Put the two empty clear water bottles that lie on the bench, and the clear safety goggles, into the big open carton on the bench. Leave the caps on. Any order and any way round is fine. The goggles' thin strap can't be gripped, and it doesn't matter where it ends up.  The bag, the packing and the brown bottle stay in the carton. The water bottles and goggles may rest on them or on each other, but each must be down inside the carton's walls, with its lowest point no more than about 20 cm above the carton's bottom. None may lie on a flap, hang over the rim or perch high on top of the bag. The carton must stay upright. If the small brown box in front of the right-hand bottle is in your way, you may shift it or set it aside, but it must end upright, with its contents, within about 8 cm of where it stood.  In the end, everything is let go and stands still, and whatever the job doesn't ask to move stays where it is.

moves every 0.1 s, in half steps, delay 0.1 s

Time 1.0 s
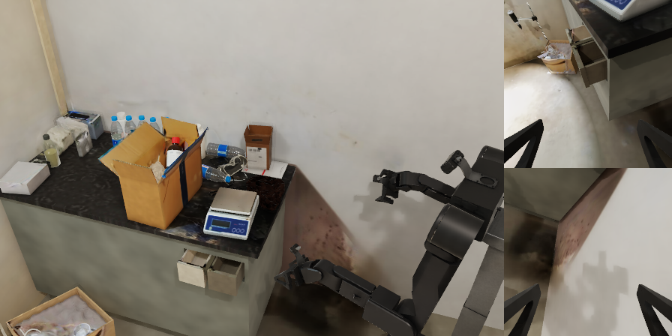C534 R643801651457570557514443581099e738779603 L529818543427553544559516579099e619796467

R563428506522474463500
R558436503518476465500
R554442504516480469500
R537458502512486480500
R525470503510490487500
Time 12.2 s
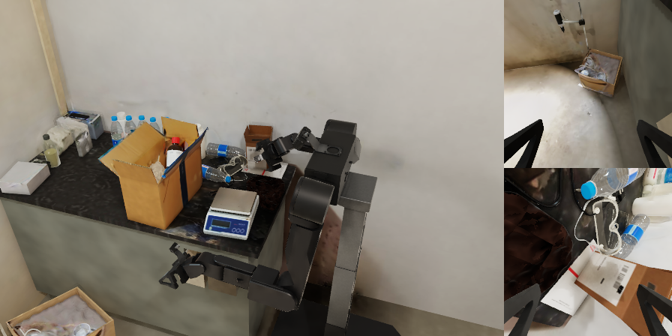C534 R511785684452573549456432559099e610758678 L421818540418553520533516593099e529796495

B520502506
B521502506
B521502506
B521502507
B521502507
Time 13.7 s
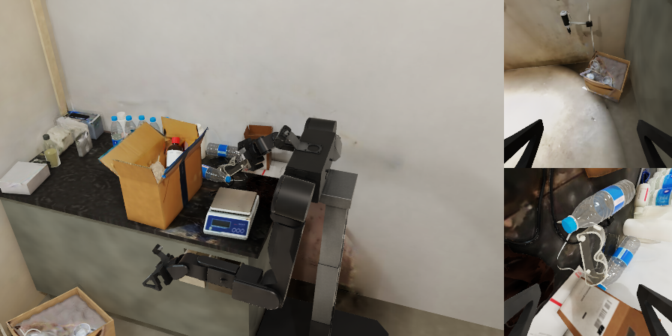C534 R491785684450573547453432557099e590758683 L406818538417553517529516594099e517796496

hold
R495512516501496497500
R491526535503494495500
R491548566506496487490
R484562579506494485490
R483560582504496486488
R488558578504496486494
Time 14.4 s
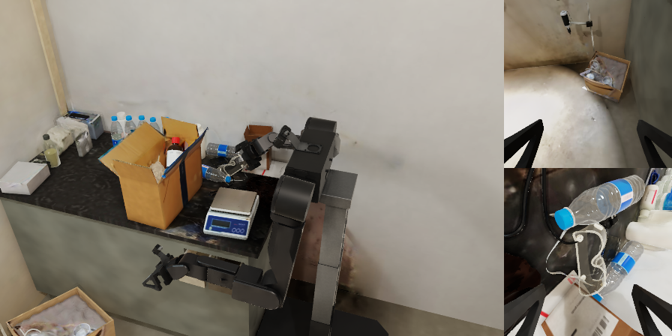C534 R488793695450574545446433551087e588755685 L406818538417553517529516594099e516796496

R493544559505498490495
R499534542504500492500
R498520520
R501510508
R499502503
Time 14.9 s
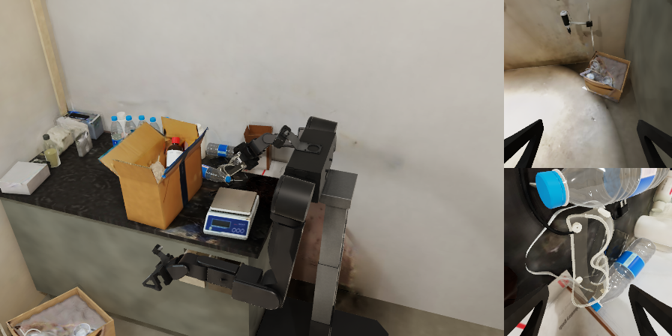C534 R486801705453576545441435548082e584753687 L406818538417553517529516594099e516796496

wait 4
R501502502
hold
hold
hold
R490520514
R477536527
R470552531
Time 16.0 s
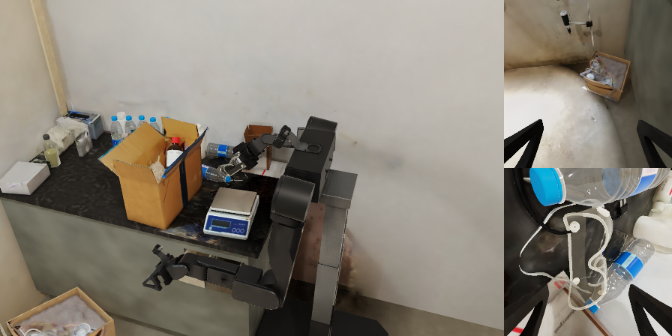C534 R485802707453575546440434546082e583753687 L406818538417553517529516594099e516796496

R466558524496504499500
R473554509493504498500
R480542503494502500500
R484532503
R483530499
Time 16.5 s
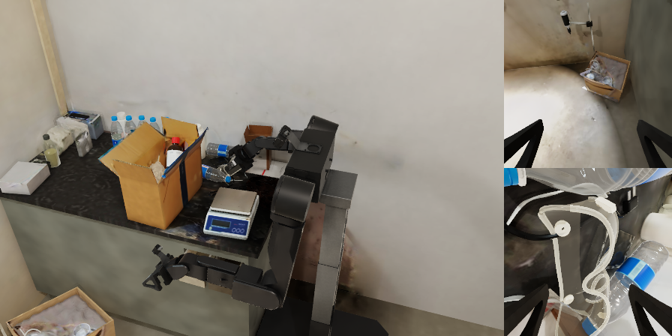C534 R479810715454575547440435547082e576756687 L406818538417553517529516594099e516796496

R487524492496500499495
R489516487496500501495
R491508486496500501491
R492510484496500501491
R492508484496500501491
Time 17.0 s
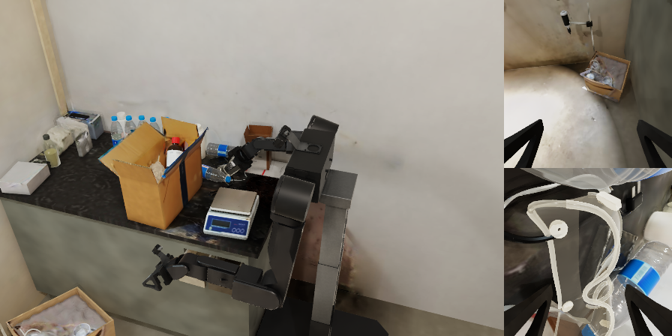C534 R478813716455576548440435547072e574757687 L406818538417553517529516594099e516796496

R492510482494498502491
R493506485496498501491
R498502494498500501491
R499502496498500501491
R498502494498500501495
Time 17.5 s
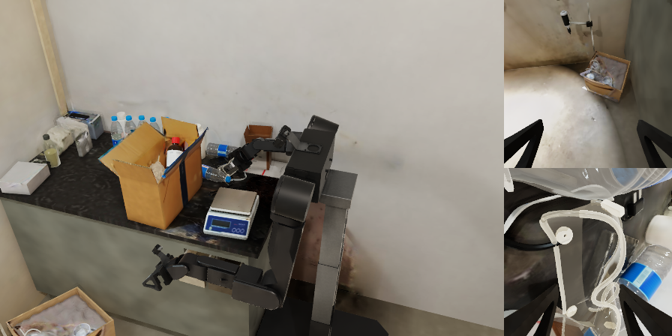C534 R478813715455576546440435547062e573757687 L406818538417553517529516594099e516796496

R498502494498500501495
R496502495498500501495
R499502496498500501506
hold
hold
